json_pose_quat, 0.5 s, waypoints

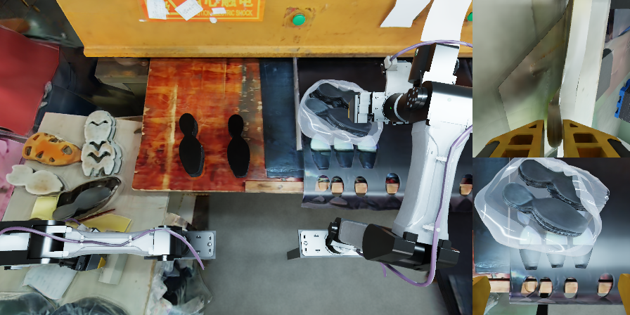R 276 -277 446, 47 -1 -88, -1 -100 1, 93. L -43 504 49, -17 -68 -71, -13 -70 70, 8. Camera -71 46 1064, 35 1 -94, -1 -100 -2
{"right": {"position": [0.276, -0.277, 0.446], "rotation": [0.005, 0.971, -0.002, 0.240], "gripper": 0.093}, "left": {"position": [-0.043, 0.504, 0.049], "rotation": [0.376, 0.921, -0.090, -0.053], "gripper": 0.008}}

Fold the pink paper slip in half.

{"left": {"position": [-0.037, 0.520, 0.037], "rotation": [0.355, 0.929, -0.097, -0.036], "gripper": 0.005}}
